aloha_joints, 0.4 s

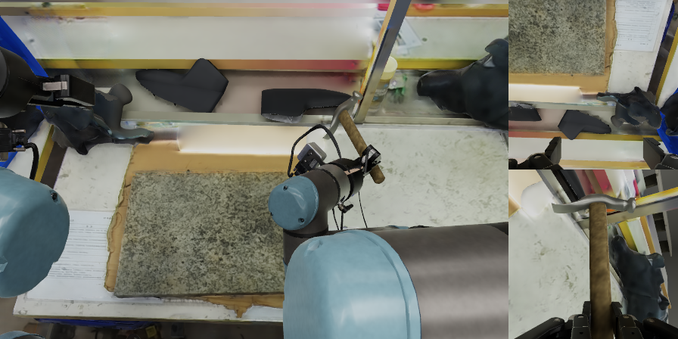R joints 94 -81 146 -200 -132 -229, 443 -244 165, 56 -63 -53, 27 -46 84, 25. L joints 72 -127 111 -104 -82 -17, 375 285 443, 51 -2 -86, 0 100 -2, 87. Camera 10 8 859, 52 -1 -85, -1 -100 0
[1.251, -2.216, 1.934, -1.809, -1.429, -0.291, 1.00, 1.640, -1.415, 2.553, -3.483, -2.302, -4.002, 0.28]

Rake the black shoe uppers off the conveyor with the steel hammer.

[1.251, -2.216, 1.934, -1.809, -1.429, -0.291, 1.00, 1.630, -1.434, 2.576, -3.479, -2.291, -3.996, 0.00]
